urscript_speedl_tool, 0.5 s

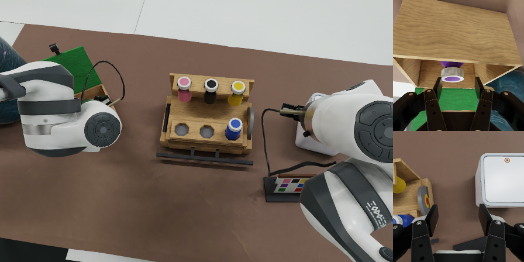R 269 540 300, 14 83 53, 96 0 -27, 59. L -336 681 395, -47 69 54, -77 -2 -64, 56. Camera 777, 1 91 42, 100 -1 0

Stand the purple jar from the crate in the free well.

speedl(in_tool([0.000, 0.000, 0.000, 0.00, 0.00, 0.00]), a=5) # right
rq_move(82) # right
speedl(in_tool([0.000, 0.000, -0.001, 0.00, -0.01, 0.00]), a=5) # left
rq_move(93) # left
